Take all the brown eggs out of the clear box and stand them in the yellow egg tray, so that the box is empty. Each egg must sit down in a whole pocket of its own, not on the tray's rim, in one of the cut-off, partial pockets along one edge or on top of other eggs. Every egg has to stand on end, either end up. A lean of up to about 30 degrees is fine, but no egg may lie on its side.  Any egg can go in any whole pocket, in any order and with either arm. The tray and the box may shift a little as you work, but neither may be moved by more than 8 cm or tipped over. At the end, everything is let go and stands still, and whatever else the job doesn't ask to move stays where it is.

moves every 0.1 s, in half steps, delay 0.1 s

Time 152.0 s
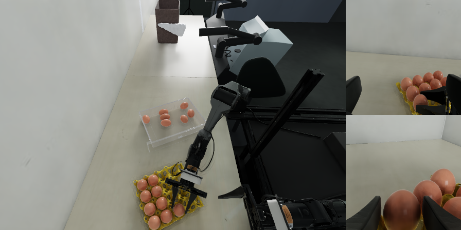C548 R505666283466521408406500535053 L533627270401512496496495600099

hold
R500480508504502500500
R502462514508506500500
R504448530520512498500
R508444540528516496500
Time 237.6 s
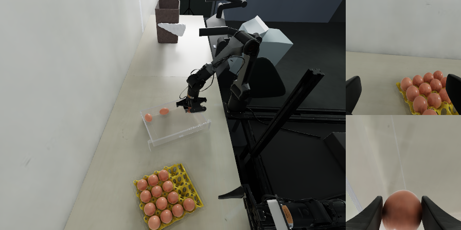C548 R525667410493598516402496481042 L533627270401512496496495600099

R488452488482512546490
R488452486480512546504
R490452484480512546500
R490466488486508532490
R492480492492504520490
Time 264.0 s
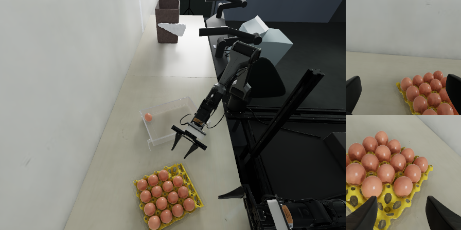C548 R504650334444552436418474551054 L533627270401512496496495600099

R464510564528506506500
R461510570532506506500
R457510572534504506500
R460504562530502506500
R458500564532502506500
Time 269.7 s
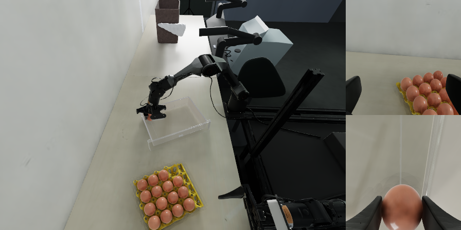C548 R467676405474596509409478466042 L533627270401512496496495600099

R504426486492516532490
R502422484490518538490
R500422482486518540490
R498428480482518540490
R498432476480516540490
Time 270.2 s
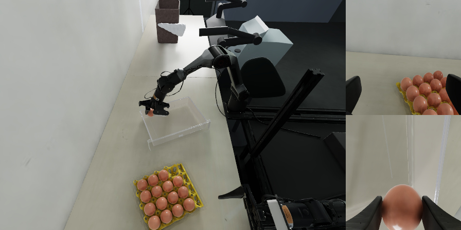C548 R468664403456590507412458478042 L533627270401512496496495600099

R496450480486510530490
R494468486492504518490
R496482490496500508490
R498486492498500506490
R498486492
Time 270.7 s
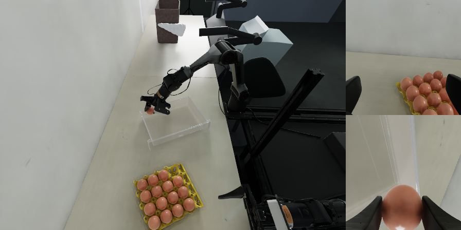C548 R468660401447585505416448485042 L533627270401512496496495600099

R498486494
R498488496
R498492496
hold
hold
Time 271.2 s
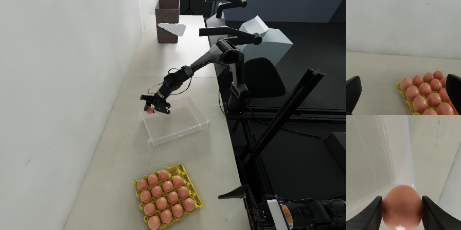C548 R468658401445584504417446486042 L533627270401512496496495600099

hold
hold
R510496472494496504490
R522494444488494508490
R520494444488494508490
R522492436482494510490
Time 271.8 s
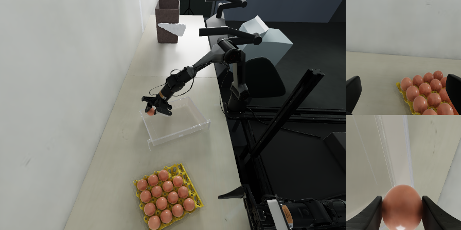C548 R471657393442582498419443486042 L533627270401512496496495600099

R525492430478494512490
R529490422474494512490
R520492442480498508490
R520492442476498508490
R524494436472498508490
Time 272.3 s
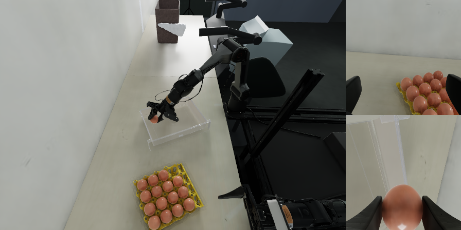C548 R476656380437576484424435491042 L533627270401512496496495600099

R525494432470496508490
R527492422466496506490
R529492418464496506490
R525492430468496506490
R525492430464496504490
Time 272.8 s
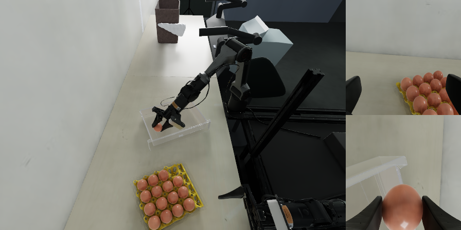C548 R482656364434568467427432504042 L533627270401512496496495600099

R527492426460496502490
R524494436468496502490
R527496432464496500490
R527500428460496498490
R518504446470498496490
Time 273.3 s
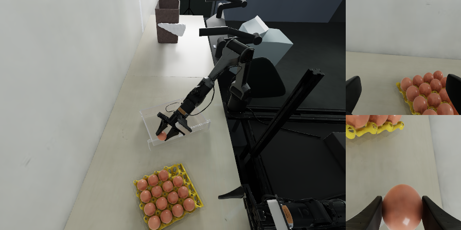C548 R488653350435555448428433519042 L533627270401512496496495600099

R520510446468498492490
R522512444464496490490
R524514438458494484490
R526516436456492482490
R526518440456492480490
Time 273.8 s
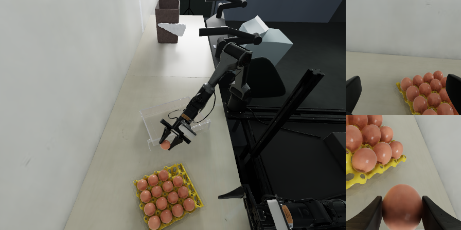C548 R492653340440546435423444532042 L533627270401512496496495600099

R524518444458490478490
R522520448460490474490
R522522450460488472490
R516520452462488472490
R514518454462488472490
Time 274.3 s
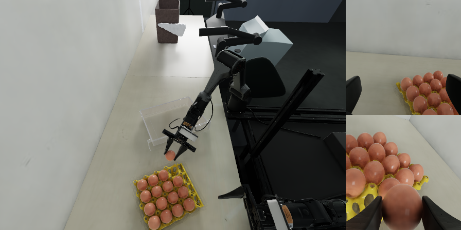C548 R497657329452535420413470539042 L533627270401512496496495600099

R512522458464488472490
R510526464466490472490
R504520474476492478490
R500520484484494486490
R496520488490496490490
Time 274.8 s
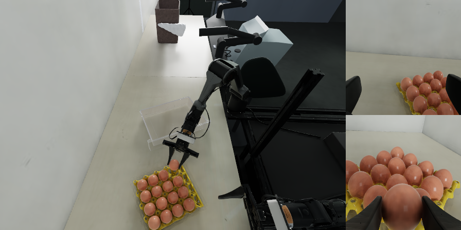C548 R501661322463525411407494537042 L533627270401512496496495600099

R494522492494498492490
R494522494496500494490
R494518496496500496490
R494518496
R494520494498500498490
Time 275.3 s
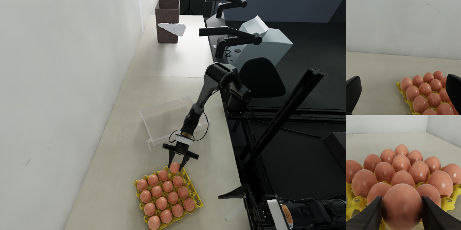C548 R501665321465524409406499535042 L533627270401512496496495600099

R494518496
R494514496
R494508498
R494504498
R494504498
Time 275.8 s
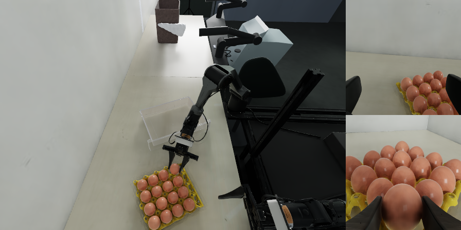C548 R501666320466525409406500535042 L533627270401512496496495600099

R494504498
R494504498
R496502500
hold
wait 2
R498500500500500500514
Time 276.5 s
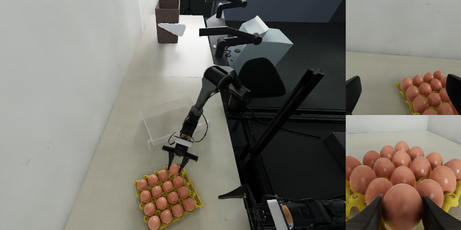C548 R501667320466524409406500535044 L533627270401512496496495600099

R498500500500500500510
R498498500500500500505
R500498502
R502482508504504500500
R504464516508506504500
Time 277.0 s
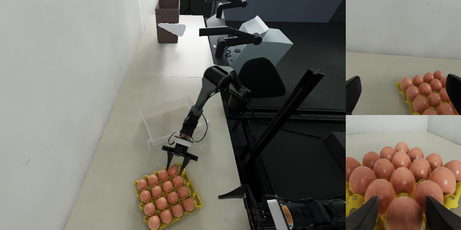C548 R501666320466524409406500535052 L533627270401512496496495600099

R506450530518514504500
R508446540528520504500
R512452550534526502500
R514460556536526500500
R514468562536528496500
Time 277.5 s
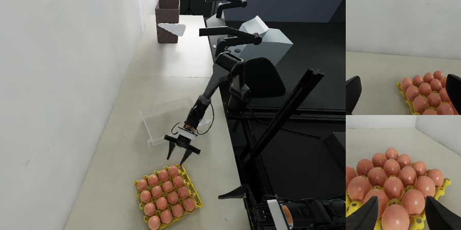C548 R502654327453535419412491547052 L533627270401512496496495600099

R516470566536528494500
R512484548526518494500
R510498530516510496500
R508508514508502496500
R508510510506502498500
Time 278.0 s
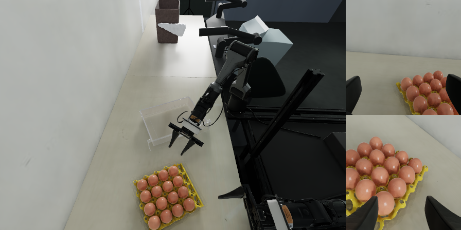C548 R503649334445546430418485555052 L533627270401512496496495600099

R508506508
R508506508
R506504506
R502502504
hold
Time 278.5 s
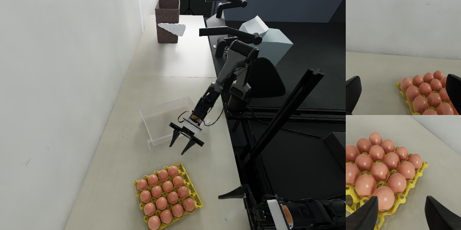C548 R503650335445548431418484555052 L533627270401512496496495600099

hold
hold
R512482512498500502528
R522462522496500504528
R534440532494500508515
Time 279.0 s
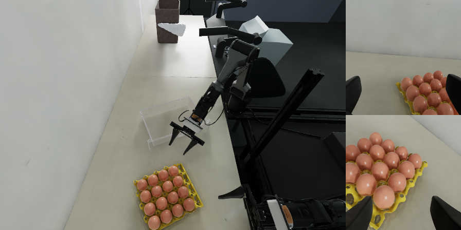C548 R506646338444546431418484555078 L533627270401512496496495600099

R540426538492500510500
R544422544490502512500
R546420546488502514500
R528448532492502510500
R510476516496502504500
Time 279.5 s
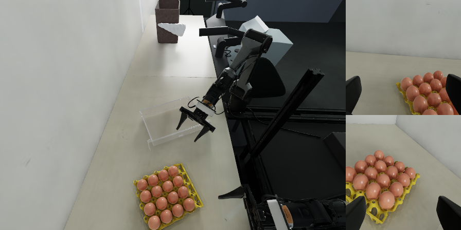C548 R515631345441536428420480556079 L533627270401512496496495600099

R498494506
R496500506
R496502504
R496502504
hold
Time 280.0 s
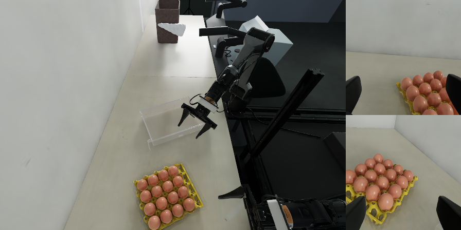C548 R514631345440536429420480557079 L533627270401512496496495600099

hold
hold
hold
hold
hold
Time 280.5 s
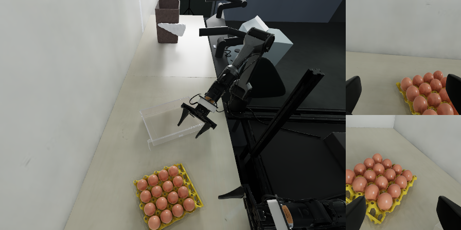C548 R514631346440536429420480557079 L533627270401512496496495600099

hold
hold
hold
hold
hold
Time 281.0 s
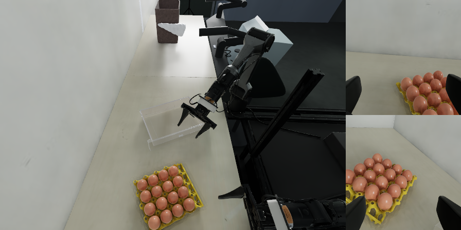C548 R514631346440536429420481557079 L533627270401512496496495600099

hold
hold
hold
hold
hold
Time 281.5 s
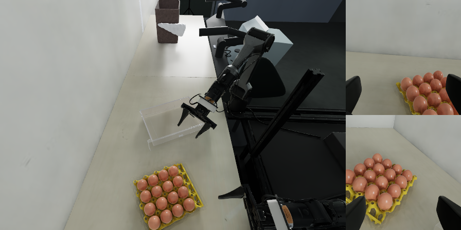C548 R514631346440536429420481557079 L533627270401512496496495600099

done
